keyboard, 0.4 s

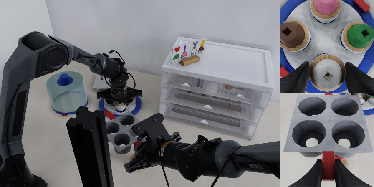R 1 514 407, -47 63 62, 80 0 60, 15. L -78 606 704, -3 91 40, 100 -1 8, 44. Camera 657, 0 62 78, 100 0 0

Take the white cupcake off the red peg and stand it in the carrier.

R> x15 L> s1 x1
